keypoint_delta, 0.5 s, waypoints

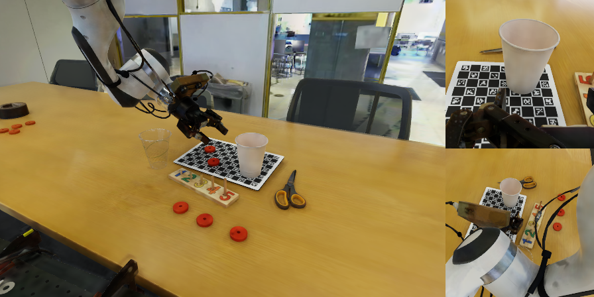R -13 303 690, 73 45 -51, -56 -3 -83, 88. Camera 407, 0 44 90, 100 0 0

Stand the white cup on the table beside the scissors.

R501500506502491503512495507
